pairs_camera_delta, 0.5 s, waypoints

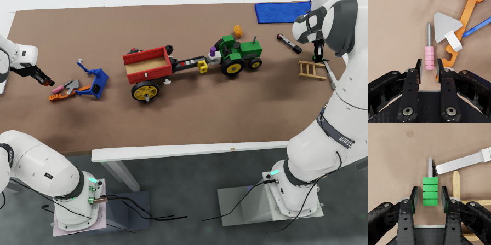R 613 -302 1156, 33 48 81, -21 88 -44, 39. L -545 -167 1014, 17 27 95, 71 64 -31, 26. Camera 914, 0 -44 -90

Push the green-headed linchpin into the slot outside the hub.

R: position x=+0 y=-2 z=-2 rotation rx=+0.3 ry=+0.0 rz=+0.1 grip=+1 | L: rotation rx=+0.0 ry=+0.1 rz=+0.0 grip=+1
